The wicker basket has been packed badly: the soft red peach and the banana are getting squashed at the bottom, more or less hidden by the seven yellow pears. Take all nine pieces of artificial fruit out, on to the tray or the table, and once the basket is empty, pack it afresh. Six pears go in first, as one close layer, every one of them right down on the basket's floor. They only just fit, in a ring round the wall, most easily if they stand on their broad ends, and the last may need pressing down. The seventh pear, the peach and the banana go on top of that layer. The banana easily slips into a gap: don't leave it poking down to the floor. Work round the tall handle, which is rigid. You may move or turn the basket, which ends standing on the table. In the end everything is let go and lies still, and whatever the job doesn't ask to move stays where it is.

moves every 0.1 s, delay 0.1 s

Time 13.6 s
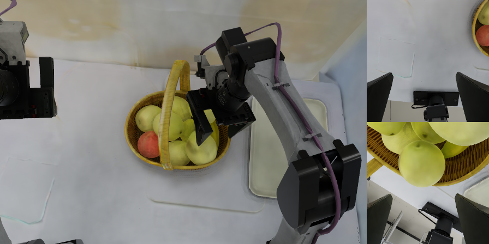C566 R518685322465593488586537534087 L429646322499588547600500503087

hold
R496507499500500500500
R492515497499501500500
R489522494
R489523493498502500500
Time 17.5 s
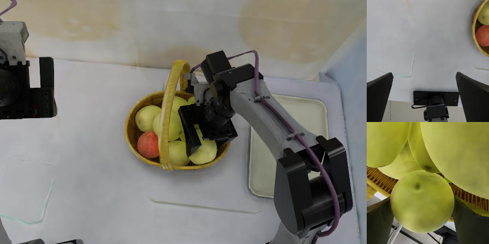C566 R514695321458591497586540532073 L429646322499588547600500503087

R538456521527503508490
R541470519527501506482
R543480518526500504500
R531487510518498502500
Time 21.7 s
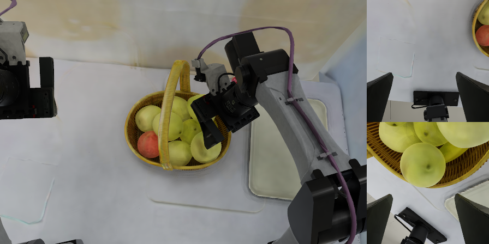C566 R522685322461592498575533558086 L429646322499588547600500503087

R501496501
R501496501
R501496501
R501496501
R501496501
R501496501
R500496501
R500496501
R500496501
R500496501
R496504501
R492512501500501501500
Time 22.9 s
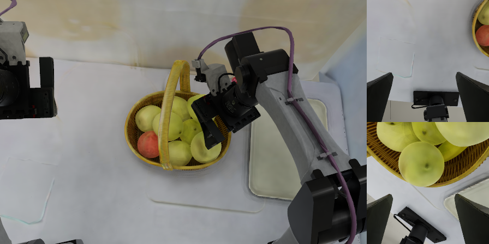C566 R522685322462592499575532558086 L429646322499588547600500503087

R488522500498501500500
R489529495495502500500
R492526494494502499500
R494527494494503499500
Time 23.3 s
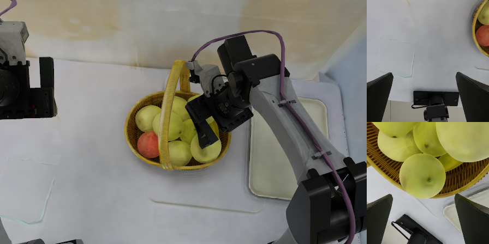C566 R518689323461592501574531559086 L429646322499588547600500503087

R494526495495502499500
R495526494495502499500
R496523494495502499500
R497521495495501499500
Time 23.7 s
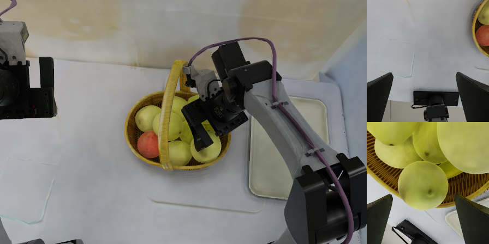C566 R516693324460592501575532559086 L429646322499588547600500503087

R497520495495501499500
R497521495495501499500
R497521494495501499500
R498520494495501498500
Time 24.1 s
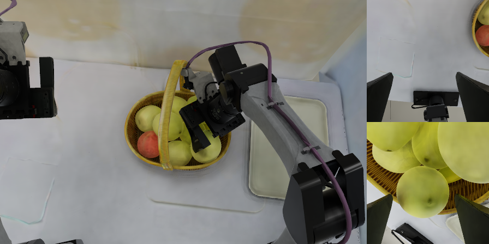C566 R515696324460592501575532559086 L429646322499588547600500503087

R499517494495501498500
R500515495496501499500
R501514495496501499469
R501513495496501499469
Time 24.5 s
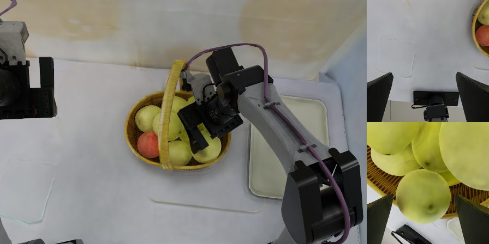C566 R514697323461592500575532559073 L429646322499588547600500503087

R501513495496501499482
R501513495496501499484
R501513495496501499484
R501513495496501499484
R501512495496501499490
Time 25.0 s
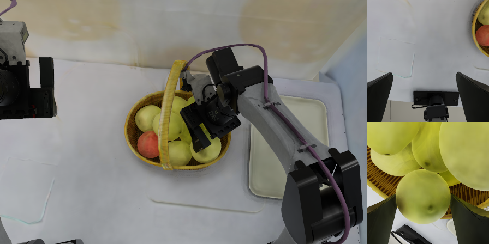C566 R514698323461592500575532558071 L429646322499588547600500503087

R501511495496501499490
R501509495496501499490
R501508495497501499490
R501508495497500499490
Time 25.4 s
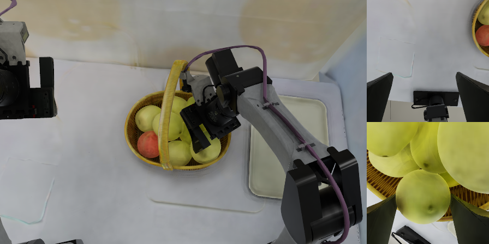C566 R514699323461592500575532558071 L429646322499588547600500503087

R501507495497500499490
R501507495497500499490
R501507496497500499490
R501507495497500499490
R501507495497500499490
R501507496497500499490
R501507496497500499490
R501507496497500499490
R501507496497500499490
R501507496497500499490
R501506496
R501505496
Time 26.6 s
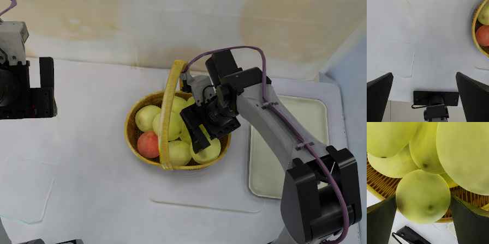C566 R514699323461592499575532557071 L429647322499588547600500503087

R501504496
R501504496
R501504496
R501503497
R501503497
R503495499499501502490
R505487502500501505490
R507478505502502508490
R508469508504502510490
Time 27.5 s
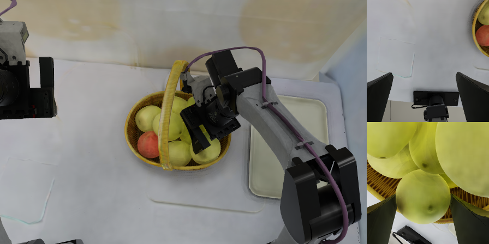C566 R515699322459591497576536555071 L429647322499588547600500503087

R511457513509502511490
R513447517514502512490
R522438519521502510490
R529436517525501507490
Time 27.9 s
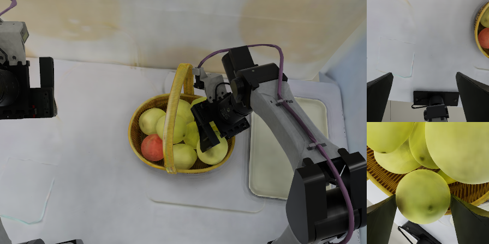C566 R522691323454588502576539552071 L429647322499588547600500503087

R536450511526499501490
R539463507525497496490
R533476503520497495490
R535493499516497492490
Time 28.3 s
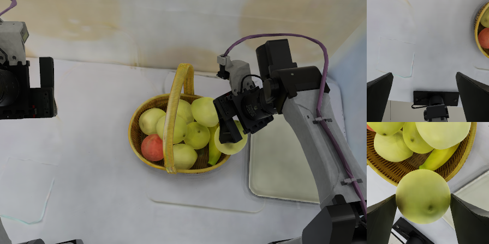C566 R531682324454587517577528558071 L429647322499588547600500503087

R538504498514498490490
R543508496514498488490
R534501499513498490490
R533501502513498489490
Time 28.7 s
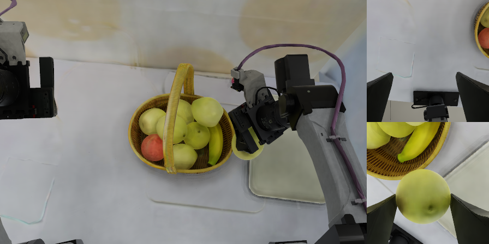C566 R542689321463590524578516560071 L429647322499588547600500503087

R536505505515499488490
R542511503515500486490
R540513504514500486490
R534512505513499488490
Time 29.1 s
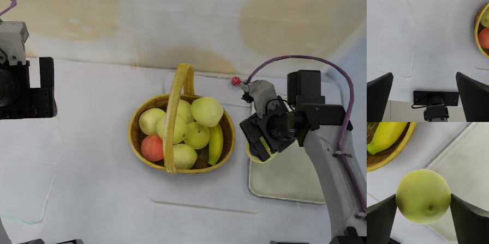C566 R551696322472590533580502561071 L429647322499588547600500503087

R528509506511499490490
R521501505509499492490
R515499506509499494490
R513498507509500495490
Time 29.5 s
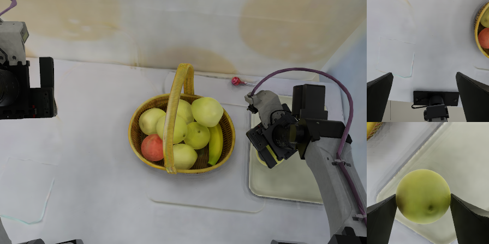C566 R557703322479590538579493561071 L429647322499588547600500503087

R512498506508500496490
R511497506507500496490
R510493507507500497490
R509493507506500498490
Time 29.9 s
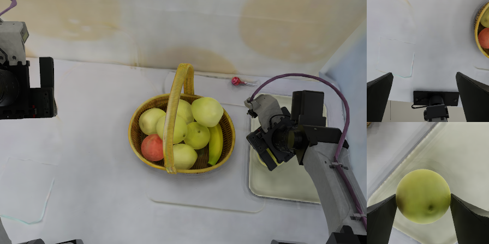C566 R558706322480590539578491561071 L429647322499588547600500503087

R509494507506501498490
R508496507506501498490
R507497506505501498490
R507495506505501498490
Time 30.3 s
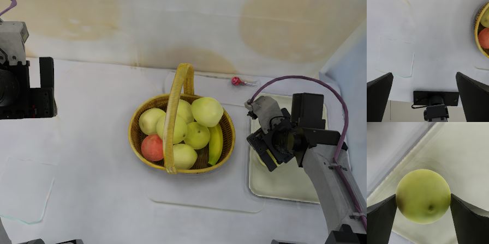C566 R558707322480590540578490561071 L429647322499588547600500503087

R507494506505500498490
R507493505504501498490
R507493505504501498490
R507492505504501498490
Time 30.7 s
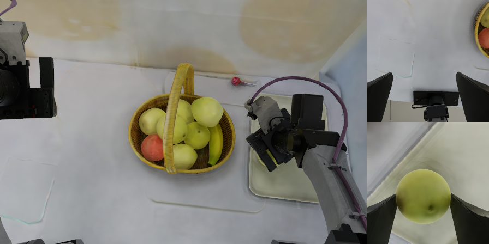C566 R558707322480589540578490561071 L429647322499588547600500503087

R507492505504500498490
R507492505504500498490
R507492505504501498490
R507493505504501498490
R507493505504500498490
R507492505504501498490
R507492505504501498490
R507492505504500498490
R507493505504501498490
R507492505504500498490
R507493505504501498490
R507492505504501498490
R507492505504501498490
R507492505504501498490
R507492505504501498490
R507492505504501498490
R507493505504500498490
R505493505504500499490
R503494504503500499490
R501495503
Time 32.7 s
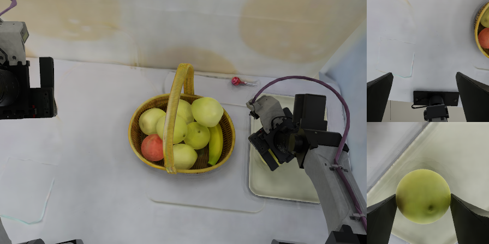C566 R560707323482589542579488560071 L429647322499588547600500503087

R501495503
R500495502
R500495502
R500495502502499500516
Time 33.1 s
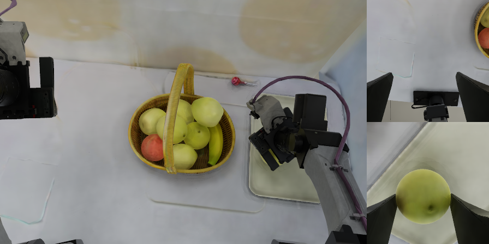C566 R560707323482589542579487560071 L429647322499588547600500503087

R500495502502499500517
R500495502502499500513
R500495502
R500495502
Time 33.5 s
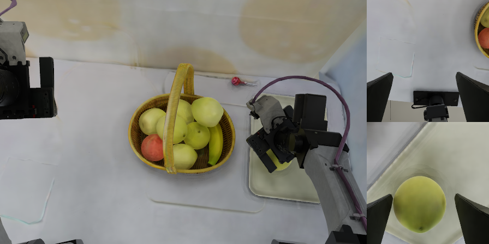C566 R560707323482589542578487561086 L429647322499588547600500503087

R499495502
R499486497
R500477492502500502500
R495467493505499504500
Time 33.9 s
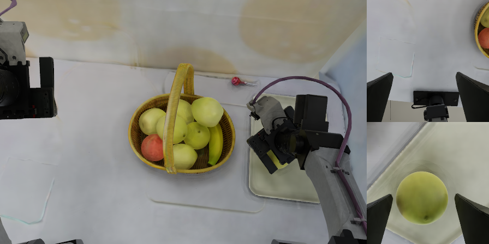C566 R561704319483590541579488560086 L429647322499588547600500503087

R489459499509498506500
R474461508513497511500
R464466513515497515500
R455472515515497517500
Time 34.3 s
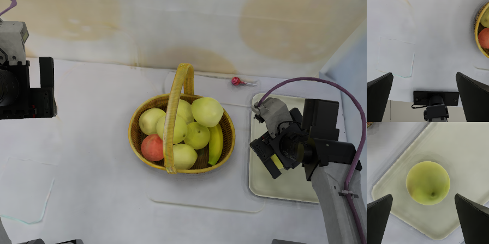C566 R558695319478583551579485560086 L429647322499588547600500503087

R448478513513497519500
R454488506508498518500
R455493502505498518500
R454492504505498518500
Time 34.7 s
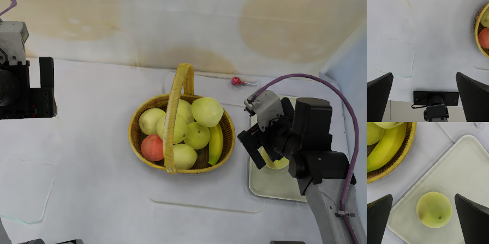C566 R544687326464567565579485560086 L429647322499588547600500503087

R458492503504498516500
R461494502503499515500
R465496502502499513500
R469498501501500512500
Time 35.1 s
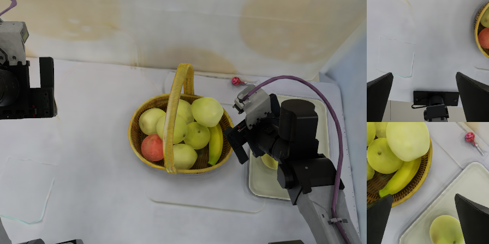C566 R533683329455556569579489561086 L429647322499588547600500503087

R476503503499500509500
R481506504498501506500
R484509505497501504500
R487511504496501503500
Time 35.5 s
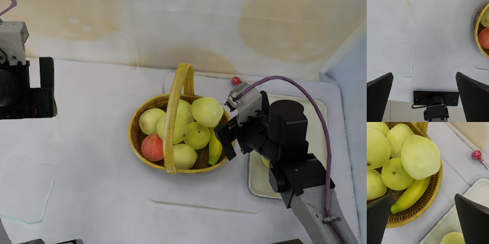C566 R527683331451551570578491561086 L429647322499588547600500503087

R490512503496501503500
R491512503497501502500
R491512503496501502500
R491512503496500501500
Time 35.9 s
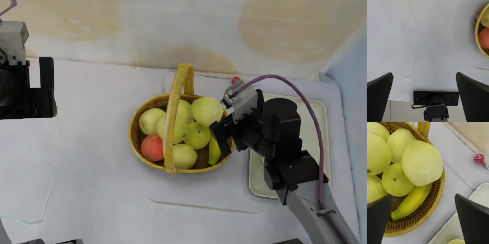C566 R526684333451551571579492561086 L429647322499588547600500503087

R491511503496500501500
R492508502497500501500
R494505500
R494504500
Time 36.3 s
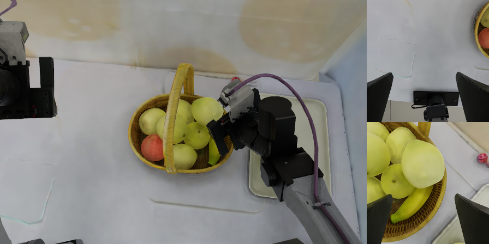C566 R525686333451552570579493561086 L429647322499588547600500503087

R494504499
R494503499
R494504499
R494504499
R494504499
R494504499
R494504499
R496503499
R497502500
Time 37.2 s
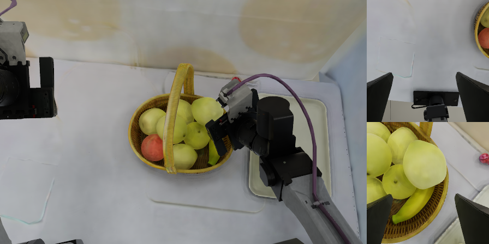C566 R524687333450553569579494561086 L429647322499588547600500503087

hold
hold
hold
hold
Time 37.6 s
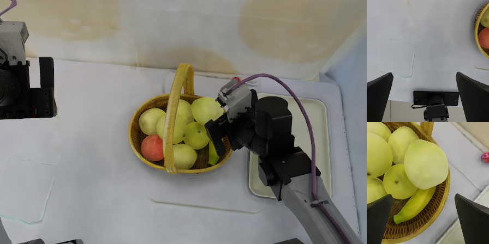C566 R524687333451553569579495561086 L429647322499588547600500503087

R497502503501504499500
R495504507501508498500
R493509510500514496500
R495513512499519495500
R498513514499520495500
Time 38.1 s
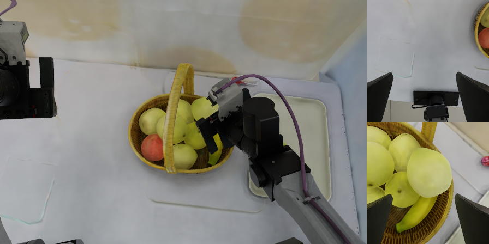C566 R518690336459554574584491554086 L429647322499588547600500503087

R502509516500521495500
R503506520501516497500
R502501523503512498500
R501498523503508499500
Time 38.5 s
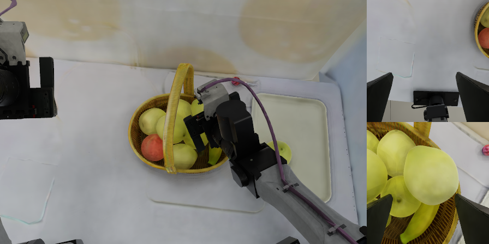C566 R517694339469556577589489543086 L429647322499588547600500503087

R502500519502506498500
R503500515502505498500
R502498513502503499500
R501498512
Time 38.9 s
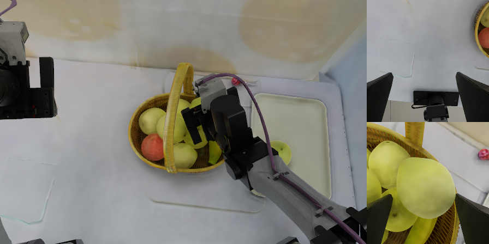C566 R517696343473555579591488540086 L429647322499588547600500503087

R500498512
R500499513
R501498513
R502497511
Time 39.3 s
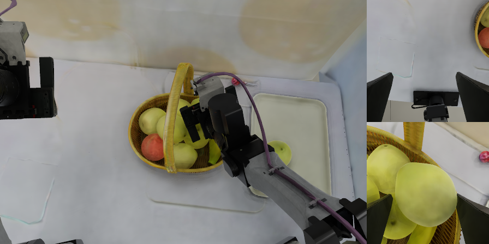C566 R516698345473555579591488539086 L429647322499588547600500503087

R502496509
R502495507501501499468
R502495507501501499468
R501495506501501499480
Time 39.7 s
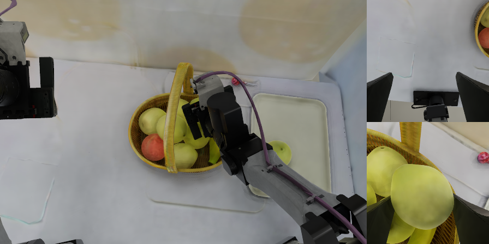C566 R516698346475555580592487538074 L429647322499588547600500503087

R501495506500500500482
R501494506501500500482
R501494506501500500482
R500494506
R500494506
R501494506
R501494506
R501494506
R501494506
R501494506
R500494505
R500494504
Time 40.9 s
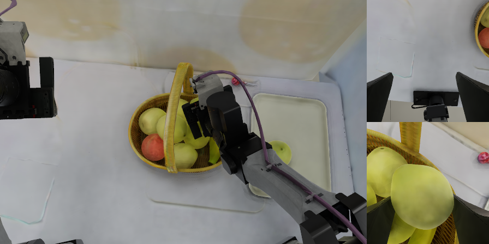C566 R516698346475555579591487538073 L429647322499588547600500503087

R500495504
R500496503
R501497503
R501497503
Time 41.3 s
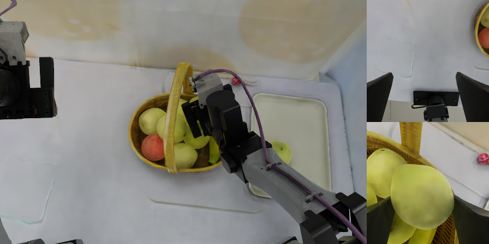C566 R516697347474555579591487538073 L429647322499588547600500503087

R501497503
R501497502
R501497502
R501497502
R501497502
R501497502
R501497502
R501497502
R500498501
R500498501
R500498501
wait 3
R505492499499500500490
R510486497498499500490
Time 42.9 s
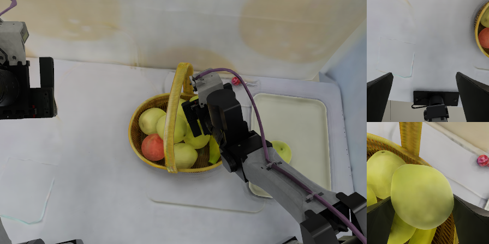C566 R516697347474557578591488539073 L429647322499588547600500503087

R516478496497498500490
R520471496498498501490
R526464497497495502490
R531463495495492502490
